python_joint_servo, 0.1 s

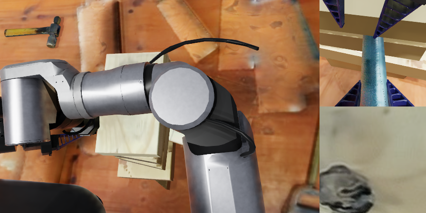R joints -110 -17 73 -88 -82 91 94, 339 98 193, 26 -11 -96, -97 -4 -26, 49. L joints -1 87 -21 -117 -36 -37 3, 302 165 156, 24 -85 -47, -96 -26 -1, 34. Camera 145 -209 891, 27 23 -94, 7 -97 -22
right.servo_j([-1.911, -0.296, 1.275, -1.534, -1.434, 1.594, 1.649])
right.gripper.move(0.049)
left.servo_j([-0.021, 1.514, -0.373, -2.051, -0.625, -0.640, 0.045])
left.gripper.move(0.034)

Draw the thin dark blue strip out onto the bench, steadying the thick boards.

right.servo_j([-1.925, -0.327, 1.302, -1.562, -1.462, 1.567, 1.658])
left.servo_j([0.004, 1.515, -0.349, -2.013, -0.598, -0.678, 0.083])
left.gripper.move(0.000)
